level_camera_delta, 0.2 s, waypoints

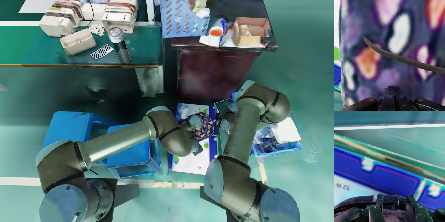R 420 1307 455, -13 99 -4, 27 0 -96, 36. L 275 1286 420, 30 94 17, -49 0 87, 0. Camera 1531, -1 91 41, 100 1 0

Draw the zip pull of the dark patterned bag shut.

R501528497500500500501 L489512493499500501499
